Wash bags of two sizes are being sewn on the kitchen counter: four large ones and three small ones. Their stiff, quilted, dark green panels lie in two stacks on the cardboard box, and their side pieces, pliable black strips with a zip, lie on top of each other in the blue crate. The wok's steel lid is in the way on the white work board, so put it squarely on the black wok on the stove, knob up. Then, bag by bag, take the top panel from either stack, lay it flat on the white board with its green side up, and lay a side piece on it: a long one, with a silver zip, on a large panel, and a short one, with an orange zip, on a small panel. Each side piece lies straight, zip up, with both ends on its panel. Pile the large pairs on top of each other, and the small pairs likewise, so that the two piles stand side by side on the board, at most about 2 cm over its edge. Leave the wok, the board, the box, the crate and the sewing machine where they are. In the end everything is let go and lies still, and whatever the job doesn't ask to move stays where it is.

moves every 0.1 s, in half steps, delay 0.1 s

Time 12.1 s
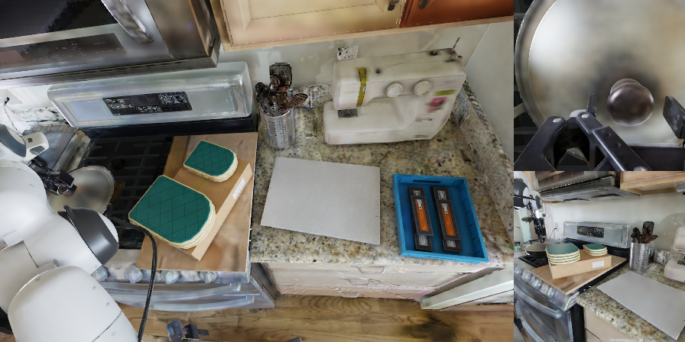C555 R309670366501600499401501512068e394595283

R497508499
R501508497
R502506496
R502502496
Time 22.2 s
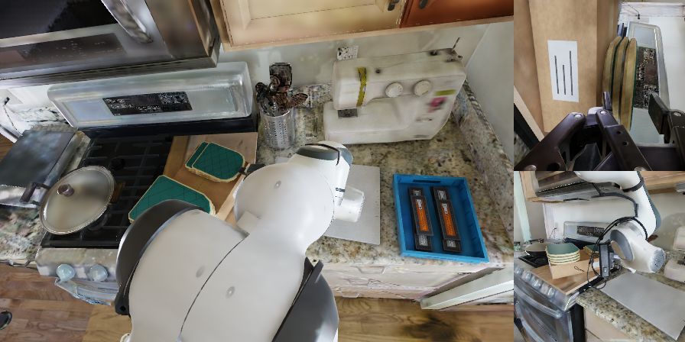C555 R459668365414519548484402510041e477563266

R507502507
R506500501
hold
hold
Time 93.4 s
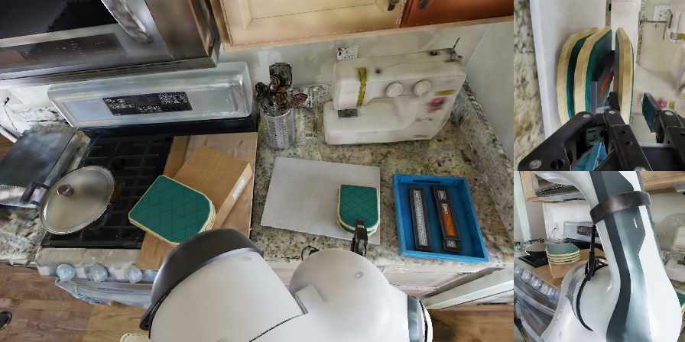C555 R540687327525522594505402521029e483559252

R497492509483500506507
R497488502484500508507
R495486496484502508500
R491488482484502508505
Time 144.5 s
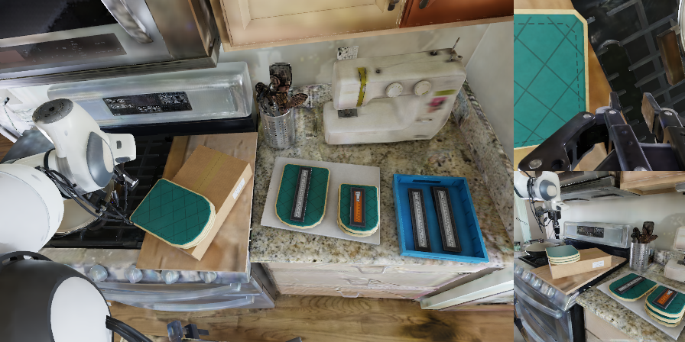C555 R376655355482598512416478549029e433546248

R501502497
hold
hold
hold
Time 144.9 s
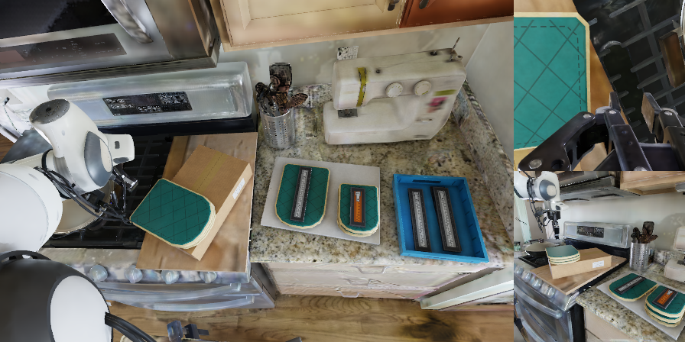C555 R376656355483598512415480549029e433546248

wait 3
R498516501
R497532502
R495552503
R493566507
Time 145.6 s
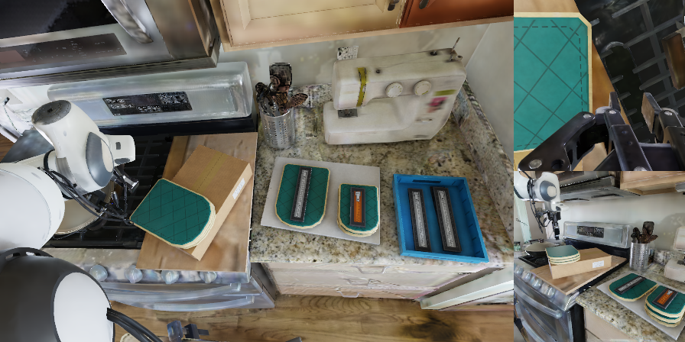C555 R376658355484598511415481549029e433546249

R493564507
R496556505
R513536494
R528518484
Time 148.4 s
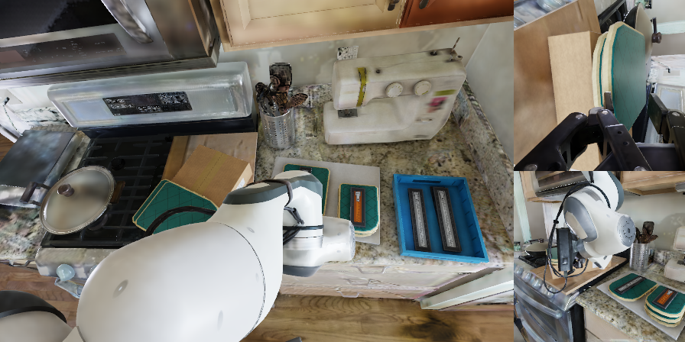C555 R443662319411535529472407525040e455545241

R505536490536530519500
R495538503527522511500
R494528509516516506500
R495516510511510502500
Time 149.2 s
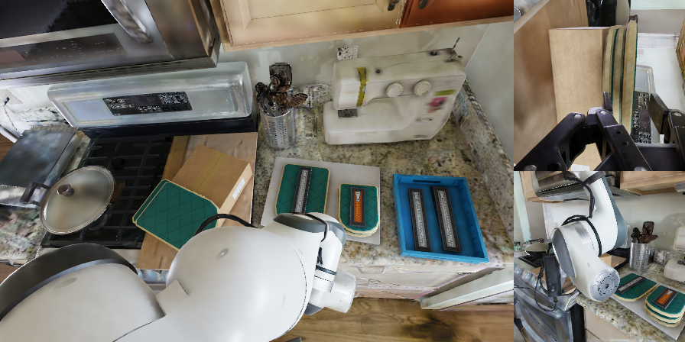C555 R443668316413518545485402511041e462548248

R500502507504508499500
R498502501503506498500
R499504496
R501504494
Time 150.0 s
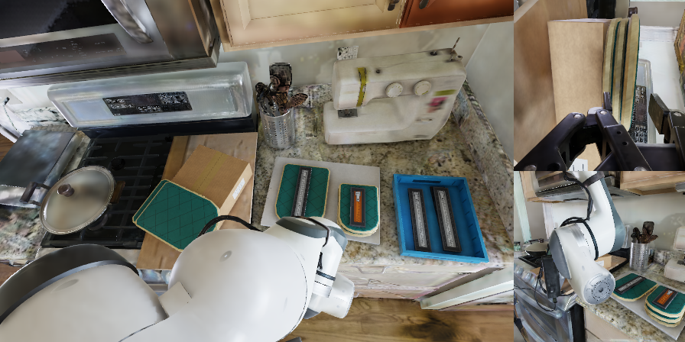C555 R443668317414517549485401509041e463548248

hold
hold
hold
hold
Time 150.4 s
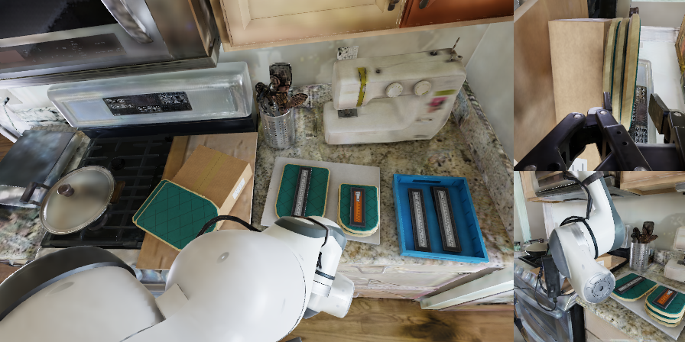C555 R443668317415518549485402508041e462548248

hold
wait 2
R487500506
R474500512
R460500519498502501500
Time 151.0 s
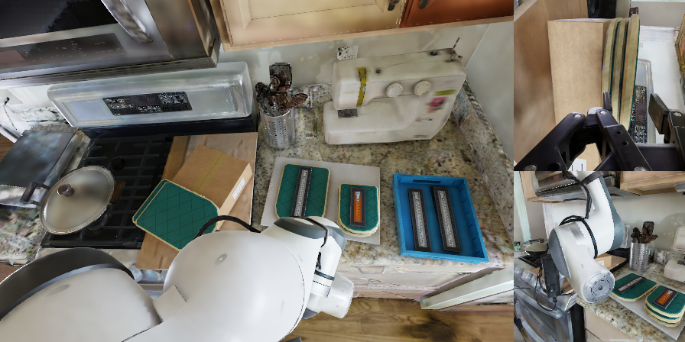C555 R443668317415517549485402508041e462548247

R449500524
R448500522
R450500518498502501500
R465480513500502500489
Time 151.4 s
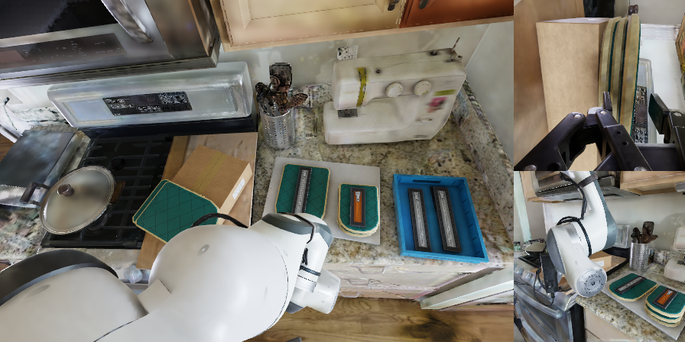C555 R436668320415517550485401509041e460548247

R481462508500502500489
R492448503499500498482
R497440502497500499490
R496452501497500499471
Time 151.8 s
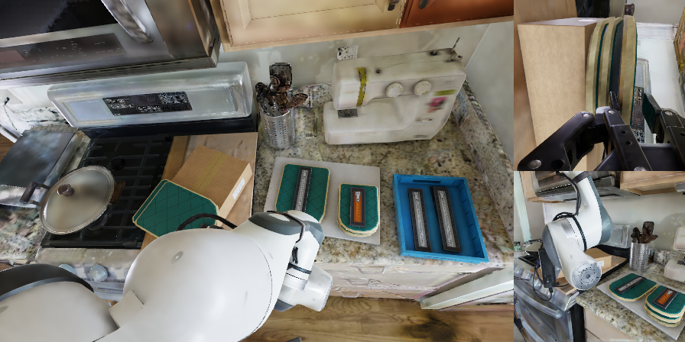C555 R434664322416517551486401508025e456546245

R493470497497498499479
R494486494497498499480
R494496494498498501485
R493498497498496501485
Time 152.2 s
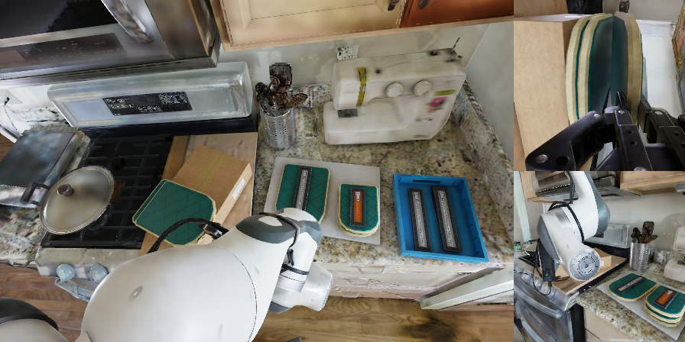C555 R434660322416517552485402509015e453544239

R494498499498496501485
R494496499
R497496499
hold
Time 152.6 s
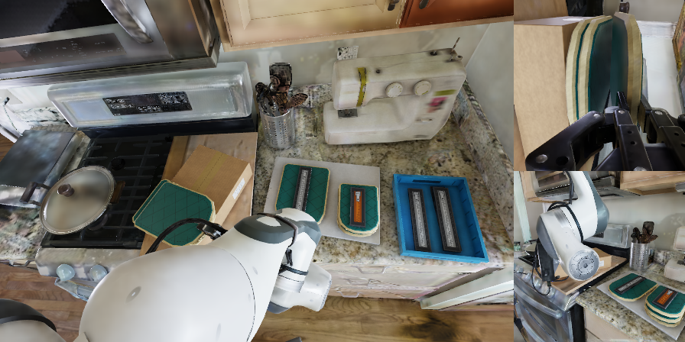C555 R433660321416517551485402509015e453544239

hold
R507480500502498503490
R513464498504500507490
R550456510507512510490
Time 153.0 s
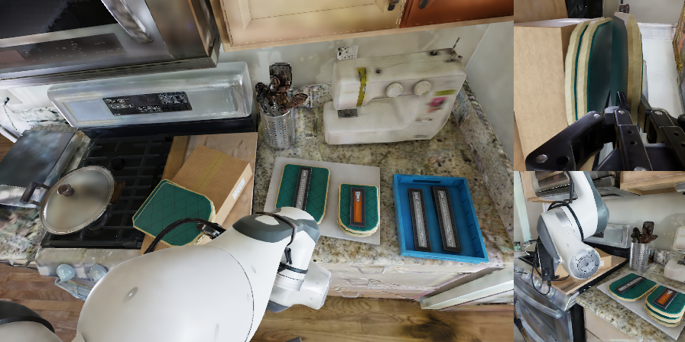C555 R433659321415517550485402509015e452544238

R585454521509522513490
R615466530508542512490
R630480535508558512490
R627492534507570507490
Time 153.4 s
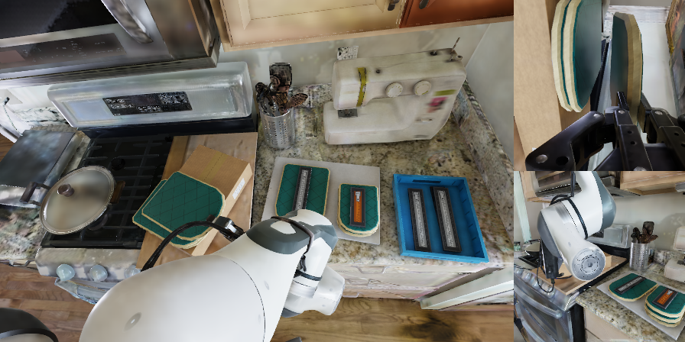C555 R443654325421514560489401509015e453543236

R617502529505576504490
R606510524503578501490
R602510517502578499490
R601514513502578496490
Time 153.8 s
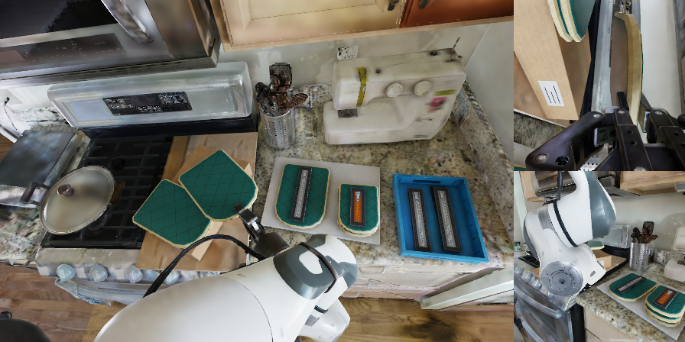C555 R461654331446511584497401510015e453543233

R600516511499578496490
R599528512497576492490
R596540512496574493490
R599572512493570493490
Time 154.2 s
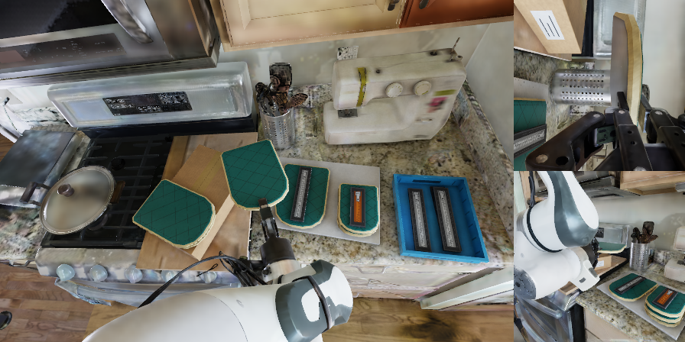C555 R477655335483510598501401511015e450542231

R604602513488566493490
R593632511487552494490
R580650512484538494490
R562636515487524494490
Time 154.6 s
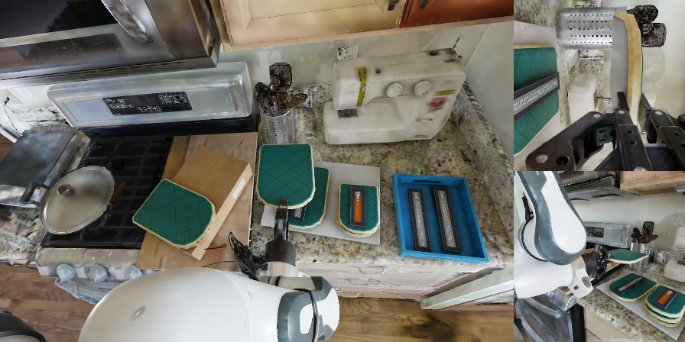C555 R490664336514512598505401512015e453544238

R552620514488518493490
R535586510491512494490
R523556506494508494490
R514534503496506493490
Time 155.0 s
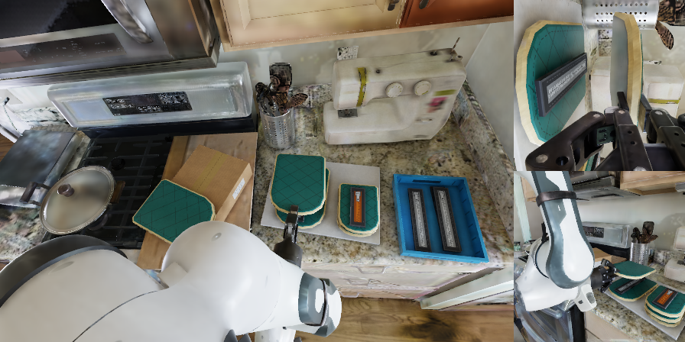C555 R497677338520517596507401515015e461550252

R509522499497506492490
R508518497497506492490
R507518496497506492490
R504518495497504495490
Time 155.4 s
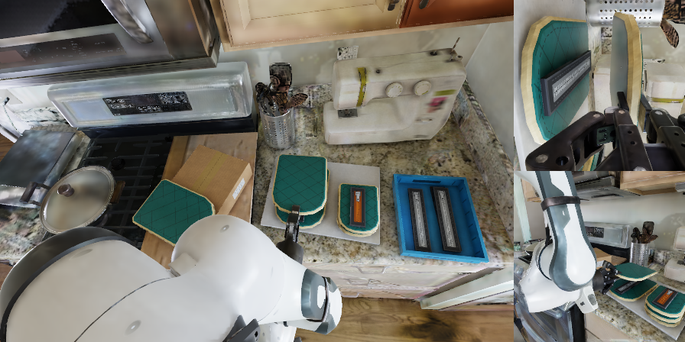C555 R497679339522517596506401516015e463551255

R504514495
R503508498
R504502499
R503498501
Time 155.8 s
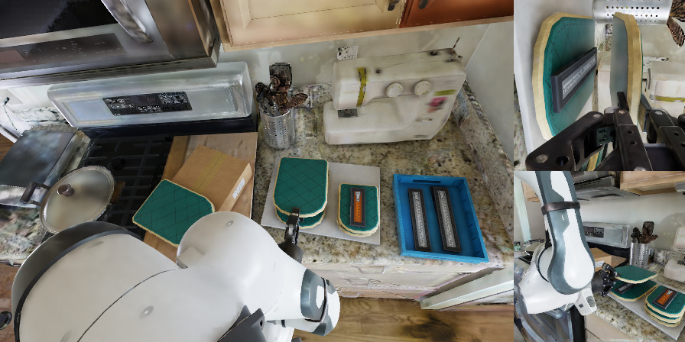C555 R498681338523518596505402517015e463552256

R503496501
R502496499
hold
hold
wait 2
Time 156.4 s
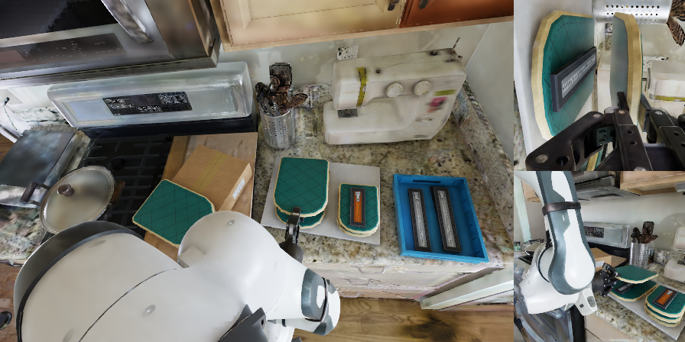C555 R498681338523518596505402517015e464552256

hold
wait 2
R496514501497504499490
R494532502494508499490
R493544500494510499490
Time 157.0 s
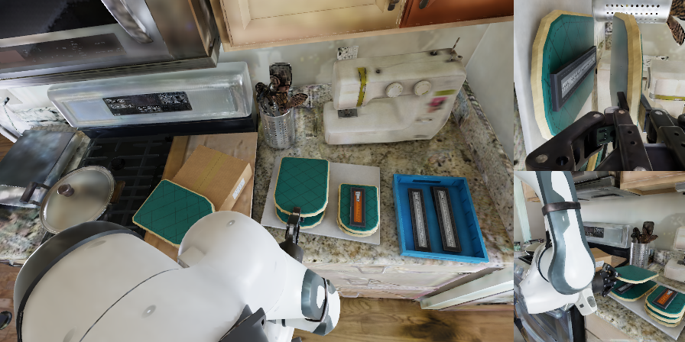C555 R498681338524518595505402517015e464552257

R492554498494506499490
R494546499
R498532501
R501522504
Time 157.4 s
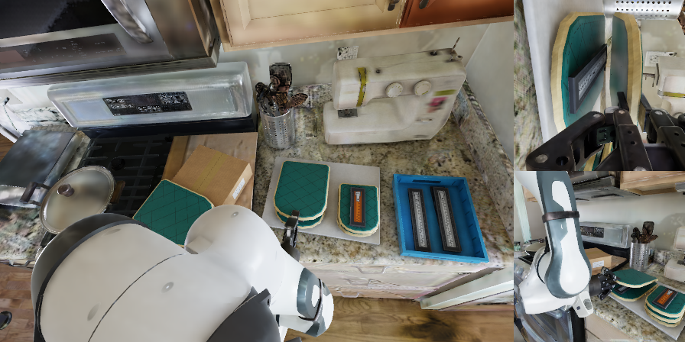C555 R497686338527520594506402519015e465554260

R502514506
R502510506
R501508504
R501508504499500498514
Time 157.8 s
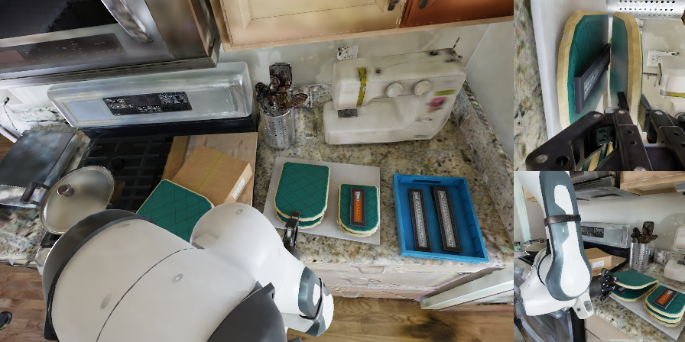C555 R497687338528520594505402519015e466555261

R498504504
R498500504496500501515e505496490
R498498501496500501508e505492482
R503506501491500504500
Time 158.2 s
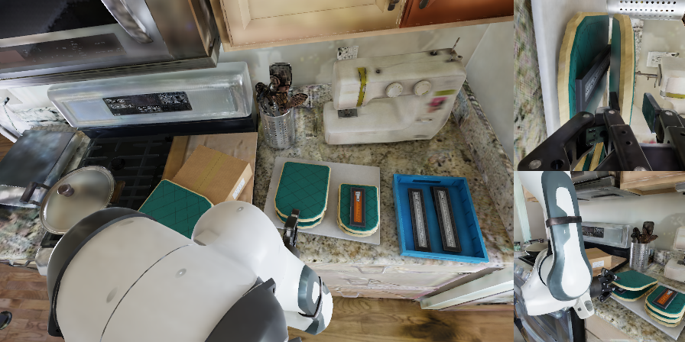C555 R497688339527520594505402519029e466556262

R507514500486502504500
R509518499482502505506
R507518500480502506506
R504512495480500506507
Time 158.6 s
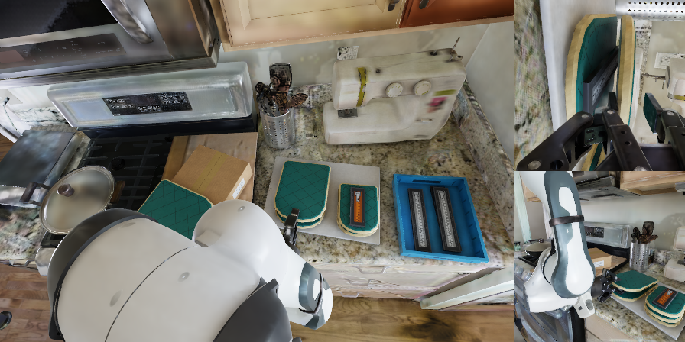C555 R497690340527525593506403524034e466556261

R503506491480500506500
R499500477480502506505
R497494466481502508500
R492482455483500506505
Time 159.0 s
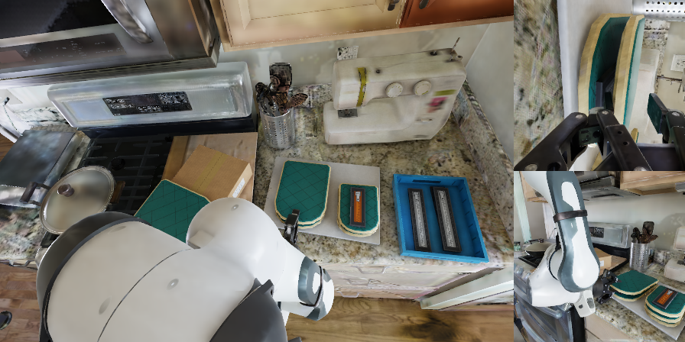C555 R497693339527533590507406532040e465554260

R488470446483498504500
R487428444482488498500
R487390447477478491500
R518372450466468484500
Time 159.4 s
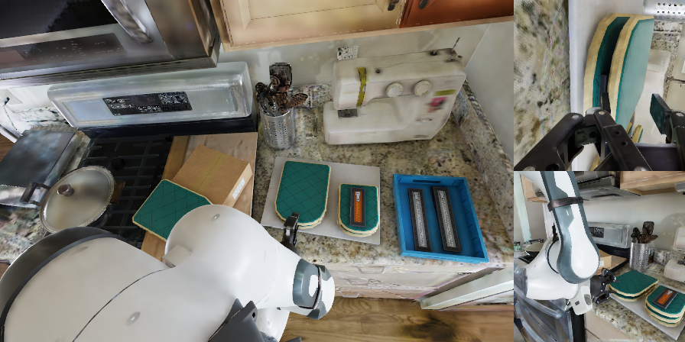C555 R496691335524541588506409541044e461550253

R549366451455464479500
R594396453446464476507
R628428462442468473507
R644464468440472474509
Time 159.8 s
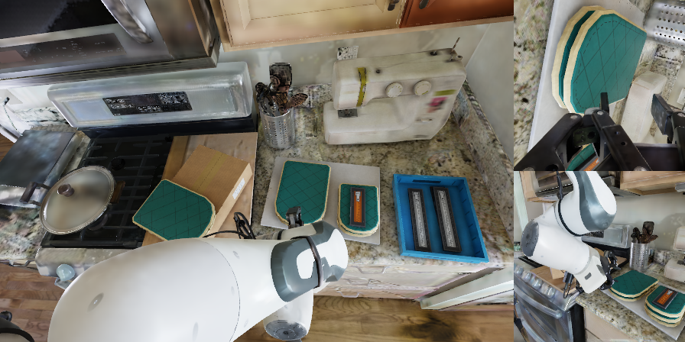C555 R501675332511557581487420558049e450543237

R616490477453484483500
R613504479456486483500
R592512480464492488500
R608508479461488485500
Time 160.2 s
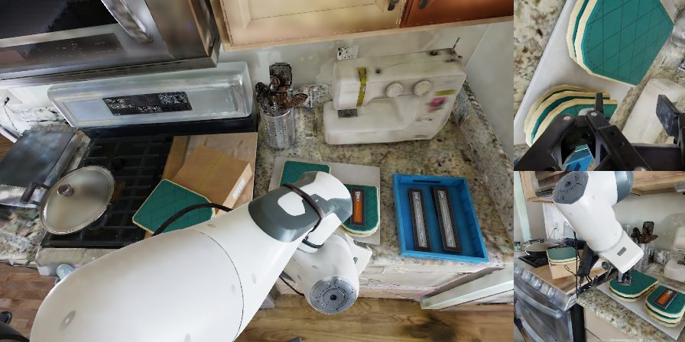C555 R514671330506573568470436571055e451543237

R601504482469490485500
R618498483465486482500
R603496483470490484500
R631494484465480480507
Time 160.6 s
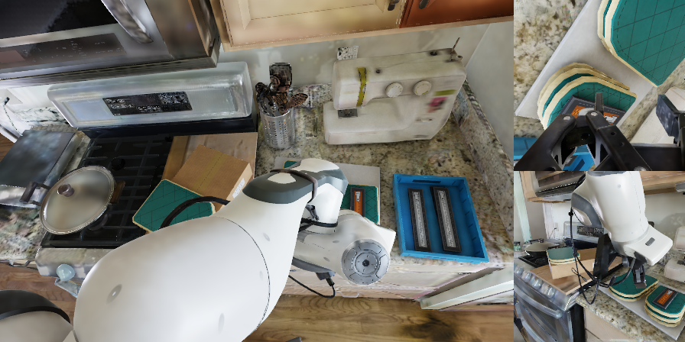C555 R525672329504583556459451577055e455545241

R655492485461470477507
R679492486460458476506
R697494486463450476500
R702498488467444479500
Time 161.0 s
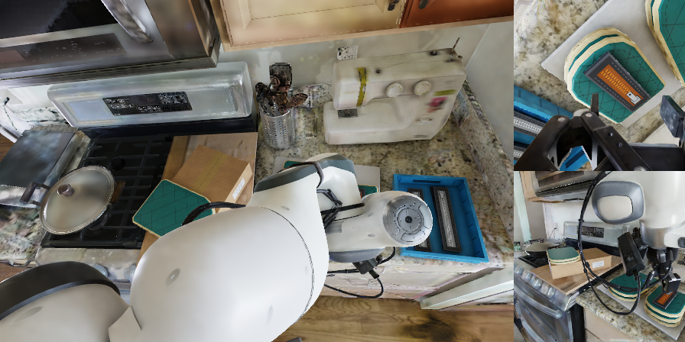C555 R542672328504591541440470574062e462548245

R704502491471438481500
R705512493474434479500
R711522494474432479500
R708550493479438478500e635616553
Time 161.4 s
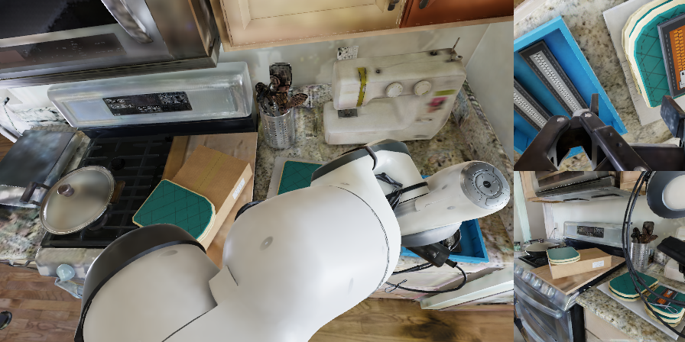C555 R566672327501596529418484554063e475556254

R706572494482444480500e638634546
R686586496486454483500
R670588497490462485500
R638568499493470486500
